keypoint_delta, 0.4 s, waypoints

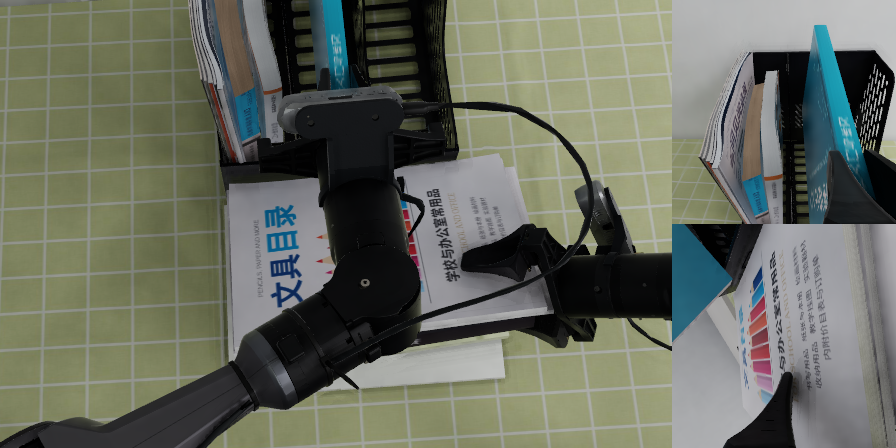R 150 956 232, -82 56 12, 46 77 -45, 76. L 4 768 357, -12 36 92, 99 3 11, 16. Camera 1071, 0 96 30, 100 0 0

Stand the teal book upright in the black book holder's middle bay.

R501505500515526489490480517 L494502509487483504519484508
